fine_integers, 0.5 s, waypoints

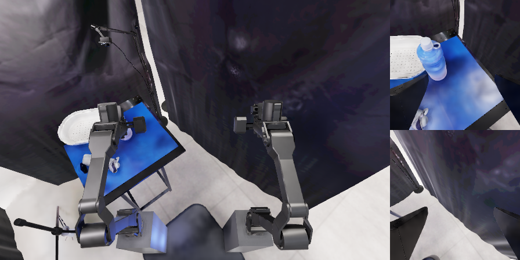R 349 -245 287, 76 1 -64, 0 -100 -2, 85. L 358 277 265, 73 8 -68, 12 -99 1, 86. Camera -128 -12 951, 55 0 -84, -1 -100 -1
34859,-24532,28741,-28344,40,-13168,8546,35754,27714,26452,-28395,-1850,-12442,8568

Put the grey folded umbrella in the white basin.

34855,-24511,28737,-28336,32,-13160,8546,33842,41033,14984,-25405,-13051,-8814,8568
